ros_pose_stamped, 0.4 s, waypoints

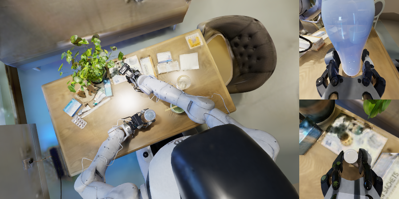R 575 86 37, 63 36 -69, 50 -87 0, 43. L 265 51 83, 17 -98 -7, -99 -17 0, 67. Camera 247 65 1136, 10 -4 -99, -37 -93 0
right_pose: {position: {x: 0.5750, y: 0.0859, z: 0.0374}, orientation: {x: -0.887, y: -0.237, z: -0.383, w: 0.103}}
right_gripper: {position: 0.0427}
left_pose: {position: {x: 0.2652, y: 0.0510, z: 0.0832}, orientation: {x: 0.560, y: -0.471, z: 0.522, w: 0.439}}
left_gripper: {position: 0.0667}

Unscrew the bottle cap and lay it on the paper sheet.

right_pose: {position: {x: 0.5769, y: 0.0891, z: 0.0271}, orientation: {x: -0.887, y: -0.237, z: -0.383, w: 0.104}}
right_gripper: {position: 0.0000}
left_pose: {position: {x: 0.2656, y: 0.0512, z: 0.0834}, orientation: {x: 0.560, y: -0.471, z: 0.523, w: 0.438}}
left_gripper: {position: 0.0268}
